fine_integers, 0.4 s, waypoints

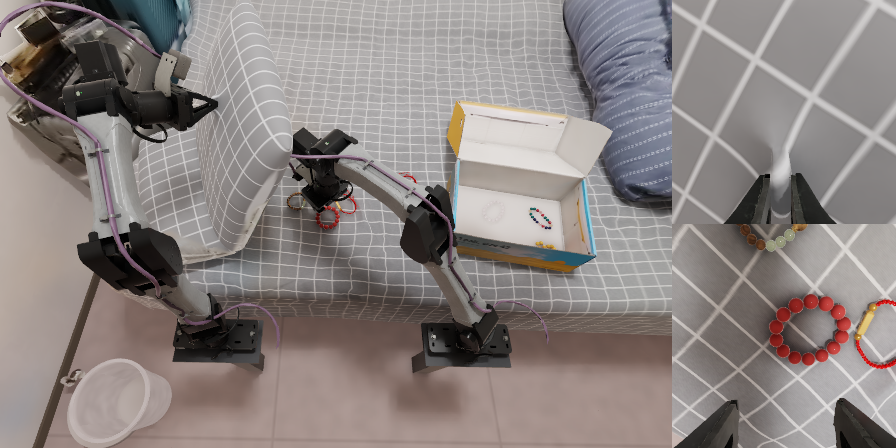R 320 58 125, 8 9 -99, 70 -71 -1, 44. L 387 285 400, 58 -68 -45, -64 -72 27, 9. Camera -153 29 924, 46 -1 -89, 1 -100 2
32037,5819,12539,-28534,-11680,-1647,4401,38656,28498,39954,21759,-6255,11649,902

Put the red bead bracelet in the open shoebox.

31282,5349,11052,-28872,-11719,-843,4498,38705,28535,39993,21729,-6232,11636,0
